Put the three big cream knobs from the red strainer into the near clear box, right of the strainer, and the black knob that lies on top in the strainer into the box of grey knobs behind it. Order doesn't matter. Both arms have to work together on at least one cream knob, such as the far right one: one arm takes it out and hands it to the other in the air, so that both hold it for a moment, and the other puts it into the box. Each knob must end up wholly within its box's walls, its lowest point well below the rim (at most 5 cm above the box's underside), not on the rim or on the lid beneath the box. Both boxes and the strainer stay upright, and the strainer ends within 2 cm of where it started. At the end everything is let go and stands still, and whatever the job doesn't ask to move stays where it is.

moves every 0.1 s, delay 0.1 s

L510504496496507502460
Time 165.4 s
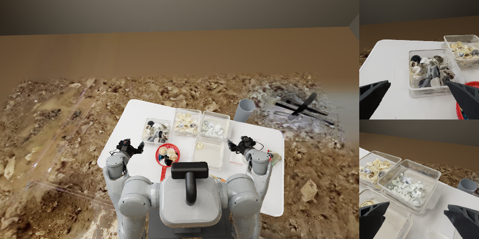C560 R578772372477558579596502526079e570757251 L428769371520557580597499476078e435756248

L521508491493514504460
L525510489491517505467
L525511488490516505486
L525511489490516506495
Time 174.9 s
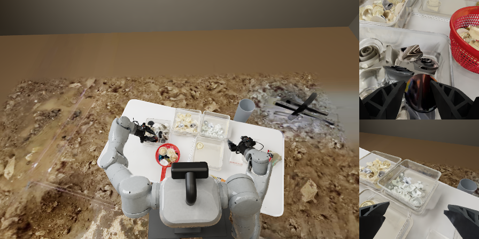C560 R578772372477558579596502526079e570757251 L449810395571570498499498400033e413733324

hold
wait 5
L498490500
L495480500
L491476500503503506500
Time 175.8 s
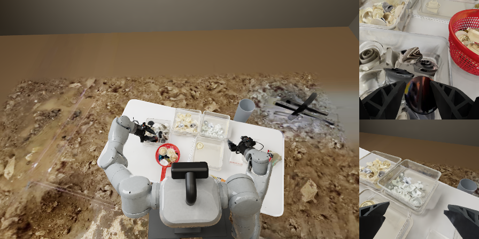C560 R578772372477558579596502526079e570757251 L449806395571570497499497400033e410732323

L491476501506507512500
L496477499508510515500
L498480496508510515500e479480491
L503487490507509514535e481481489
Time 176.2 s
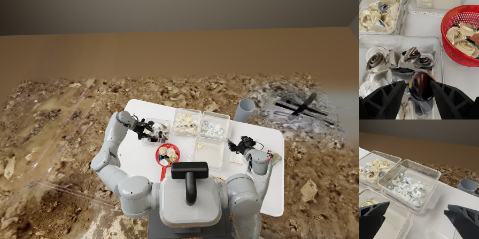C560 R578772372477558579596502526079e570757251 L447797395557582498487506401033e403726319

L507492485507509515535
L512496482507510515522
L515497481507510514505
L515498480507510514500
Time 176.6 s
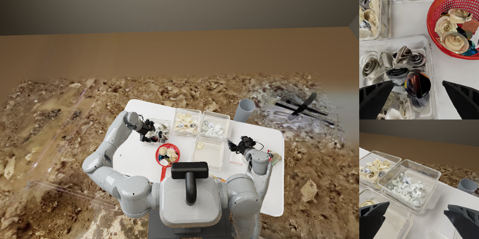C560 R578772372477558579596502526079e570757251 L450795388538593501473512404068e398722315

L515498480507510514500
L515497480507510514500
L516497480507510514500
L515498479506510514500
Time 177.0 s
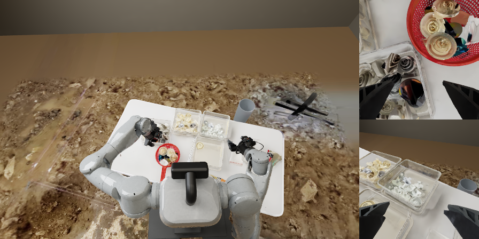C560 R578772372477558579596502526079e570757251 L456795381518598507458515411068e396720314

L516498479506510514500e502493508
L517498480507510514500e504493512
L517497480507510514500
L512499487503506508500
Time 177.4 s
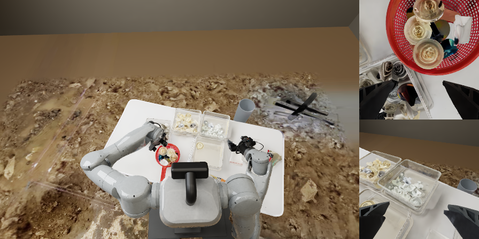C560 R578772372477558579596502526079e570757251 L461794373499599516444513418068e397718317

L511499489503505507500
L507498490505505509500e506492514
L512499486504507508500e508489517
L505499494503504505500
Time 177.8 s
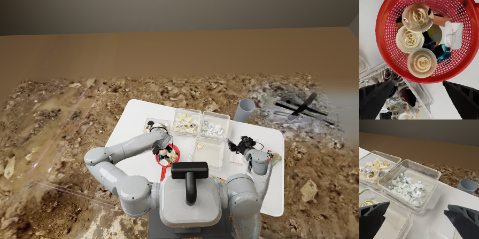C560 R578772372477558579596502526079e570757251 L464793369490597522437510423068e400717322

L505499494502503504500
L504499495502503505500
L506499494502503504500e507487514
L504499495502502503500e506483515
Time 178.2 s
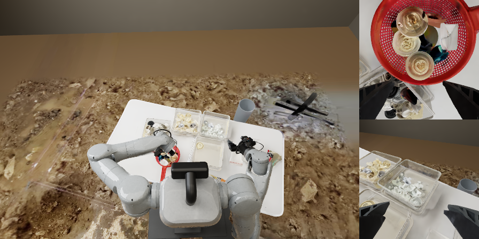C560 R578772372477558579596502526079e570757251 L466793366485596524433509426068e403715326

L502498497502503504500
L504499496502503504500
L504499496502502503500
L504500496501502502500e507485512
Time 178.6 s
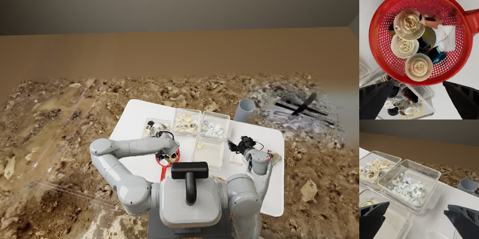C560 R578772372477558579596502526079e570757251 L467793365481594528430507429068e405710330

L502500498e505486509
L499498502
hold
hold
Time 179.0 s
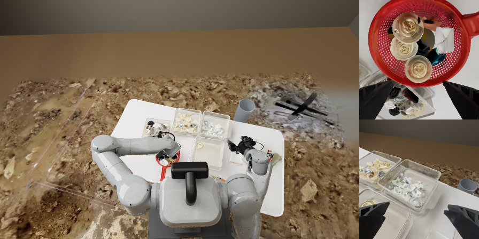C560 R578772372477558579596502526079e570757251 L468793364480594528429506429068e407709332

hold
L497514505
L494528509
L494525504
L496521503
L497521505e505503503
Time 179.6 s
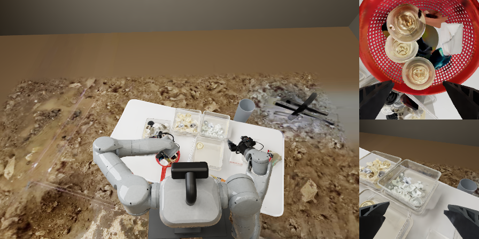C560 R578772372477558579596502526079e570757251 L466801367481594529430507429068e407711332

L495520504e504502503
L495515504
L497510503
L499508499
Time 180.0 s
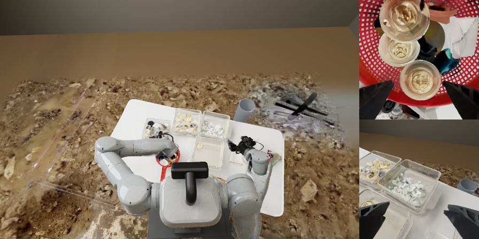C560 R578772372477558579596502526079e570757251 L464808369480594529430507429068e408712332

L500505499
L500503499
L500502500500500500492
L501502500500500500492
